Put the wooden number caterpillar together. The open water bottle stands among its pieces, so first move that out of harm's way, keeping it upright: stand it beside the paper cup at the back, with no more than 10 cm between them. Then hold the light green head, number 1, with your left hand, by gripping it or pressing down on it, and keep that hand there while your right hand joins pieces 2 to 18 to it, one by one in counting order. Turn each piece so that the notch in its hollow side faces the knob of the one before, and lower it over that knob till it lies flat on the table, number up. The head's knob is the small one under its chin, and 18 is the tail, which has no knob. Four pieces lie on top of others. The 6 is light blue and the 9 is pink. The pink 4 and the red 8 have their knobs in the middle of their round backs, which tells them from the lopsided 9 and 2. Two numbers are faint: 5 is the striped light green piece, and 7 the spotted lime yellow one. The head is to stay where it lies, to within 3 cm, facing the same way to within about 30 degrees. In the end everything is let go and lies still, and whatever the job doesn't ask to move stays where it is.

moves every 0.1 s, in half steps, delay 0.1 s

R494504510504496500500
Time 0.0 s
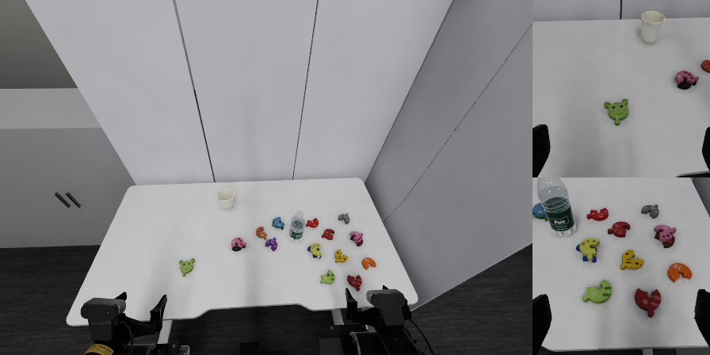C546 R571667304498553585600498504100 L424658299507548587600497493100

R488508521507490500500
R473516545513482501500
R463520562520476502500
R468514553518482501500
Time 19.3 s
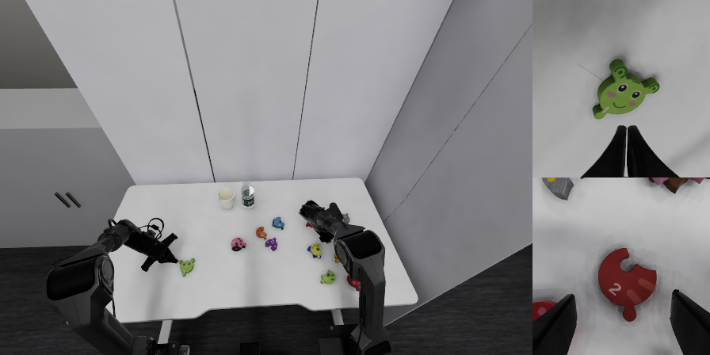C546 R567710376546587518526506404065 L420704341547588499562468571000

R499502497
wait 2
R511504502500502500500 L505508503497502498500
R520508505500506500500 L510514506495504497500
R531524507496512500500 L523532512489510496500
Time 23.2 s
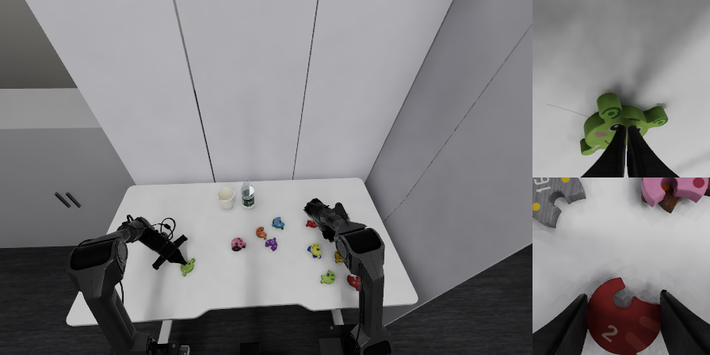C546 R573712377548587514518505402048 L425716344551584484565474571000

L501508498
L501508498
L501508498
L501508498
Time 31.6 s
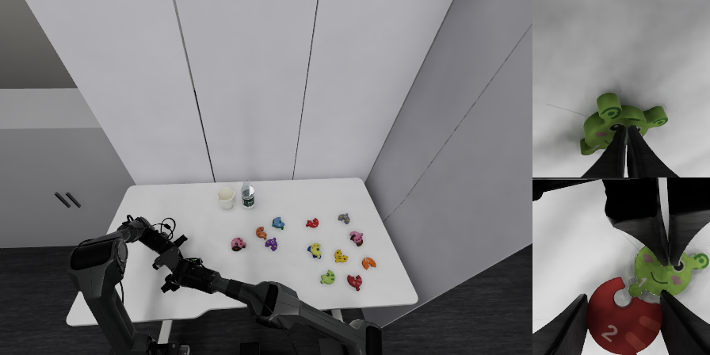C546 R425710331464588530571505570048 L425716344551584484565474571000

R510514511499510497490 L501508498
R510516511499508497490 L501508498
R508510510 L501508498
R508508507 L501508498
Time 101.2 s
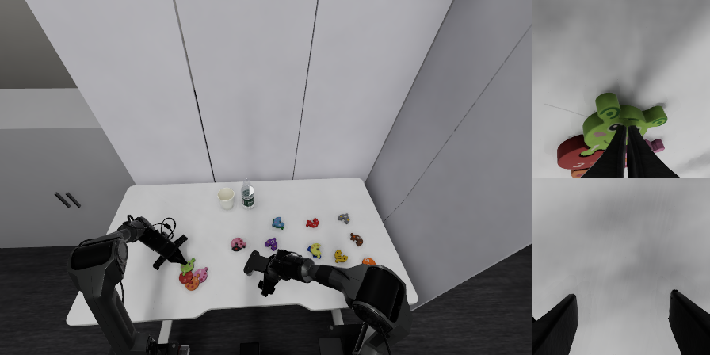C546 R505708328484596521544488589063 L425716344551584484565474571000

R567496505512530507500 L499508497
R570496504513532510500 L498508499
R575494503513534513500 L499508497
R562494502513528510500 L499508497
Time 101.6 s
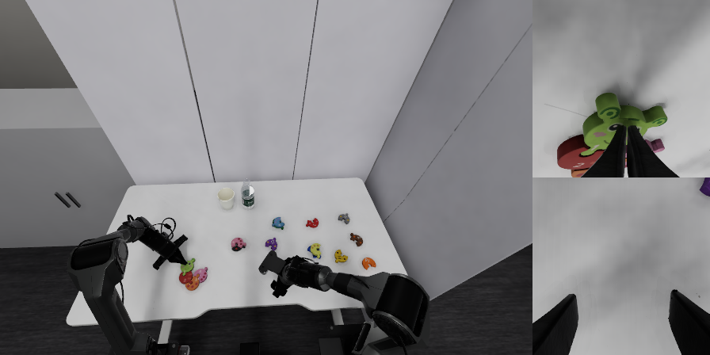C546 R516708328485595528558485580063 L425716344551584484565474571000

R563496503512530512500 L499508497
R569496502512532514500 L499508497
R552496503511524513500 L499508497
R555496502511526513500 L499508497
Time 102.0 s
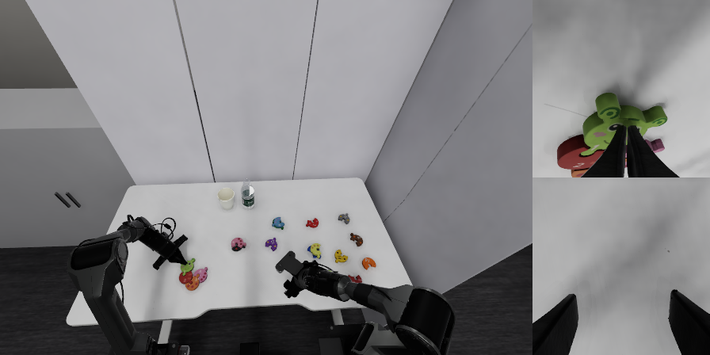C546 R528708327486592536573485567063 L425716344551584484565474571000

R559496503511532516500 L499508497
R570496500512540519500 L499508497
R573498499513542522500 L499508497
R570500500511540521500 L499510497
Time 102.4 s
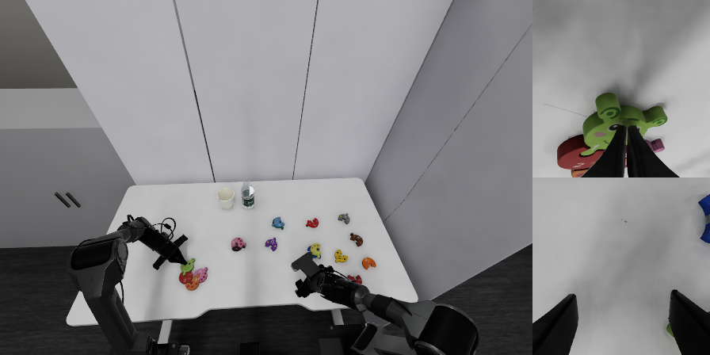C546 R540708327487589544587489549063 L425716344551584484565474571000

R567504498509540520500 L499508497
R559508498506538517500 L499508497
R551510500503536514500 L499508497
R539510500503528511500 L498508499
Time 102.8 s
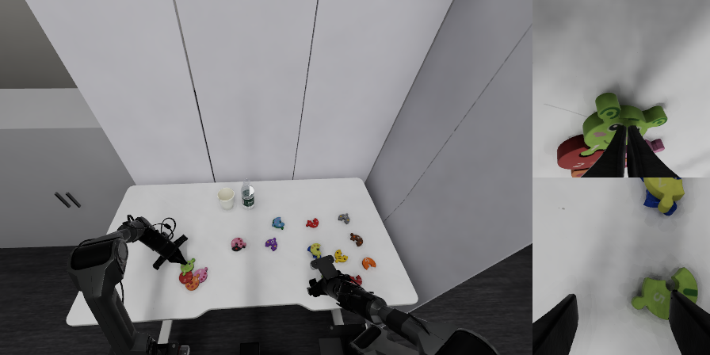C546 R551709327490586550596497526063 L425716344551584484565474571000

R531508500502524508500 L498508499
R524508498500518507500 L499508497
R522506499501516505500 L499508497
R517506499501512505500 L499508497
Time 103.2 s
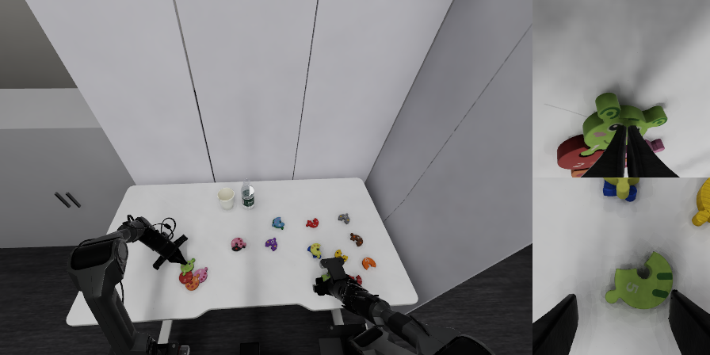C546 R557710327493586551599501512063 L425716344551584484565474571000

R514504499500510504500 L499508497
R512504500501510503500 L499508497
R513506498499508502500 L499508497
R513506498498510503500 L499508497
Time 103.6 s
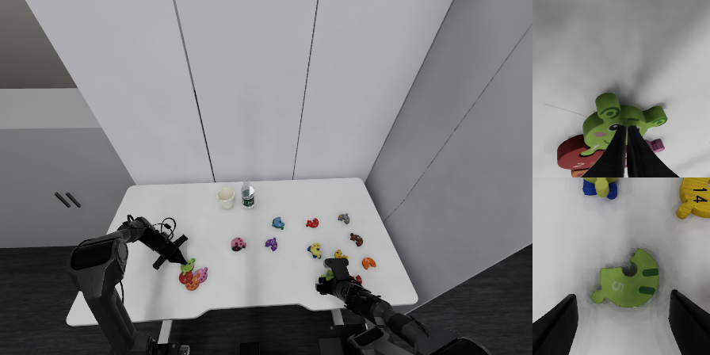C546 R560711327495585552600503504063 L425716344551584484565474571000

R508506498 L499508497
R502506497 L499508497
R500504496 L499508497
R500504496 L499508497
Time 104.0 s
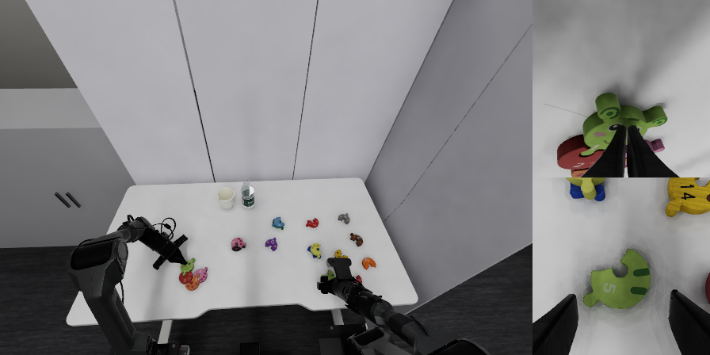C546 R561711327496585552600504500063 L425716344551584484565474571000

R500504496 L498508499
R499504497 L499508497
R499504497 L499508497
L499508497
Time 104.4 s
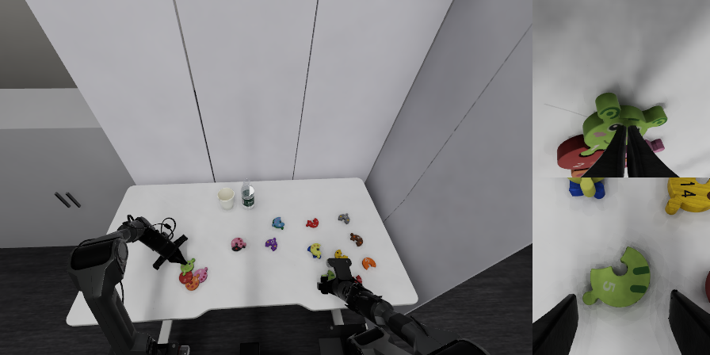C546 R561711326496586551600505500063 L425716344551584484565474571000

L499508497
L499508497
R498502511498500499500 L499510497
R498504522497502498500 L499508497
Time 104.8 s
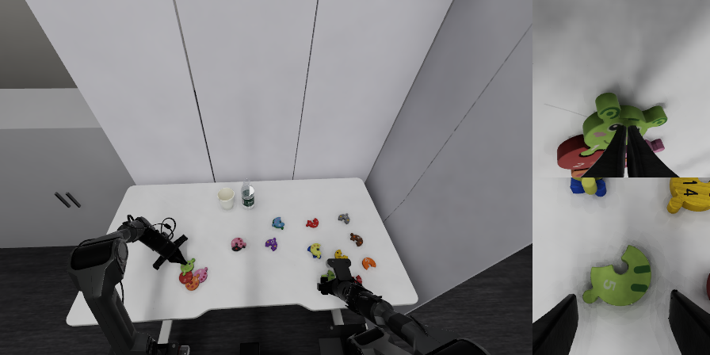C546 R561712326496586551600504501063 L425716344551584484565474571000

R496512537490504497500 L498508499
R494518550487504495500 L499508497
R493512543490502497500 L499508497
R495510527492502498500 L499508497
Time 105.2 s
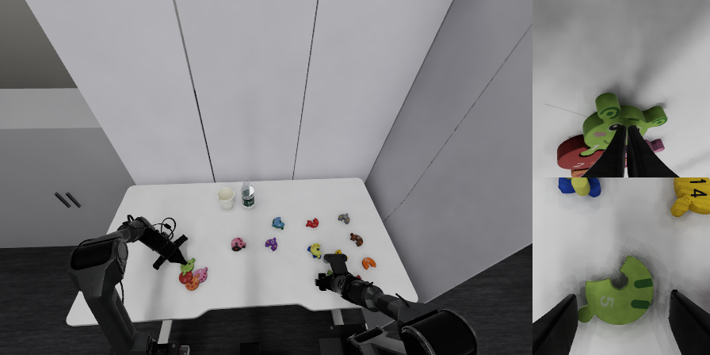C546 R561715329499589545600502500063 L425716344551584484565474571000

R496510514494502499500 L499508497
R498510508 L499508497
R499506509497500498500 L498508499
R498500511 L499508497
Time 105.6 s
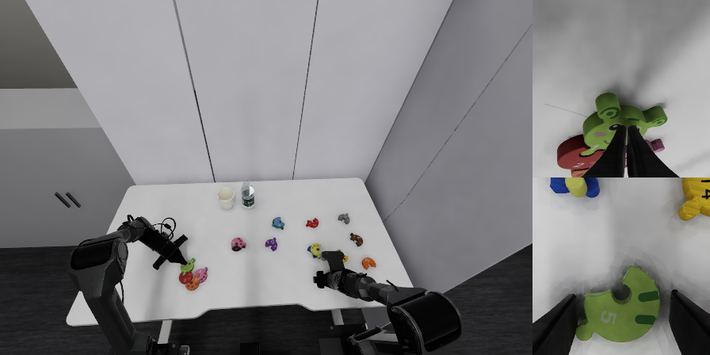C546 R561718331500592540600500499063 L425716344551584484565474571000

R497498510 L499508497
R499498506 L499508497
R499498506 L499508497
R499498506500502500492 L499508497
R499498506500502500492 L499508497
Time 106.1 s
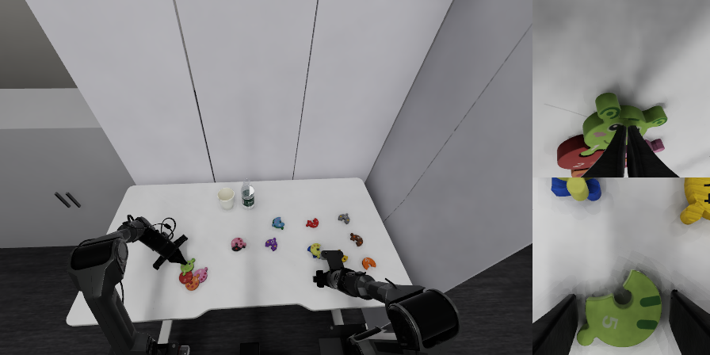C546 R561718332501592540600500499061 L425716344551584484565474571000

R501498503500500500485 L499508497
R502498501501500498485 L499508497
R502498501501500498485 L498508499
R502498501500500500485 L498508499
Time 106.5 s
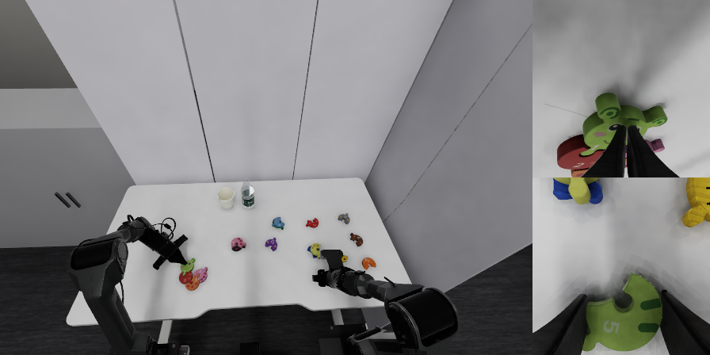C546 R560718332500592539600500499049 L425716344551584484565474571000

R500498500500500500492 L499508497
R499498502502500501492 L499508497
R501490503506500501492 L499508497
R499482502508500502490 L499508497
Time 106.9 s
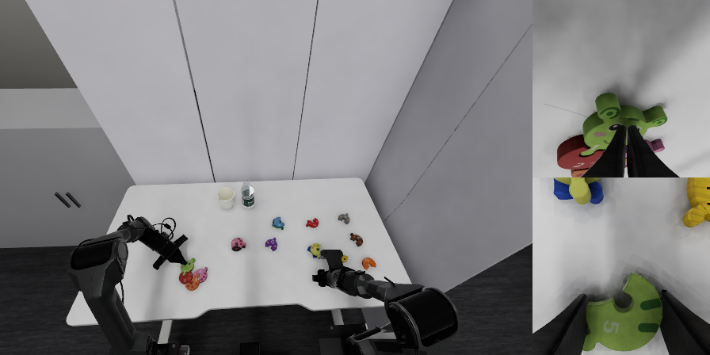C546 R560718333500592540600500499048 L425716344551584484565474571000

R500470500514500504490 L499508497
R500462496518500506490 L499508497
R501474494513500505490 L498508499
R502490492 L499508497
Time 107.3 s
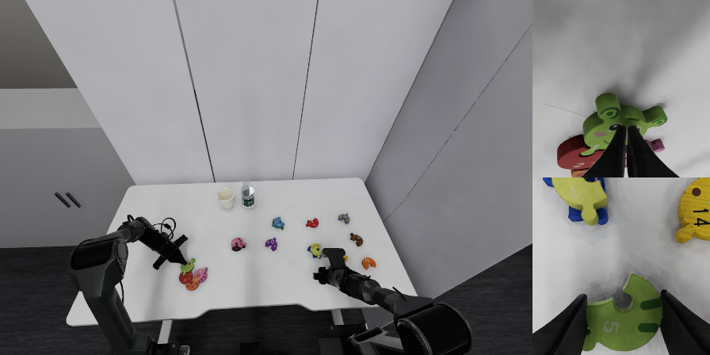C546 R560713334498588547600503499048 L425716344551584484565474571000

R503500490 L499508497
R503502490 L499508497
R502502492 L499508497
R502502492 L499508497
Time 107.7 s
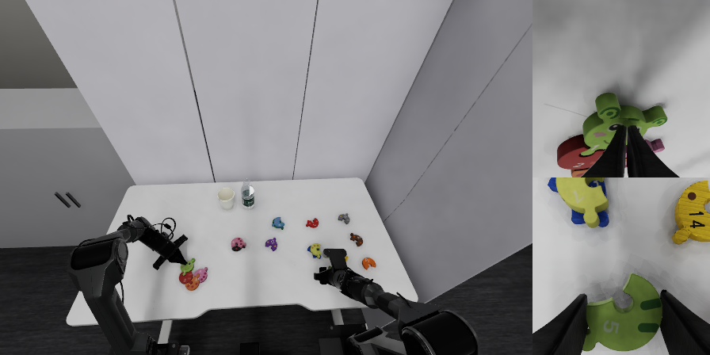C546 R560712334497587549600503499048 L425716344551584484565474571000

R503502495 L499508497
R502502497 L498508499
L498510499
L499508497
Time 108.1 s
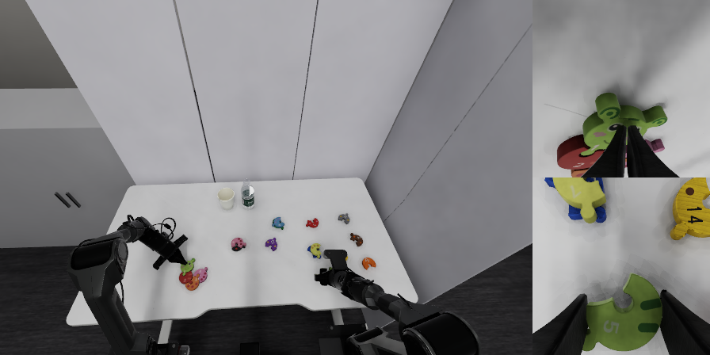C546 R561712333498587549600503499048 L425716344551584484565474571000

L499508497
L499508497
R492496502501496498490 L499508497
R483492501502490497490 L499508497
R468486502504480493490 L499508497
R457480505503470490490 L499508497
R444476508504462486490 L499508497
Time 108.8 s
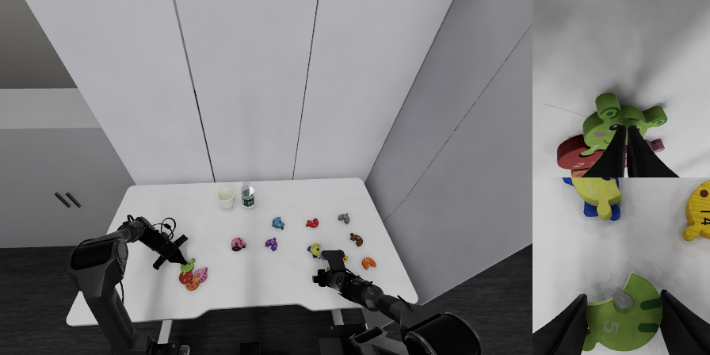C546 R557711332496587549600502506048 L425716344551584484565474571000

R436474510503456483490 L498508499
R428480511501456482490 L499508497
R428486508498454480490 L499508497
R424494506493456480490 L499508497
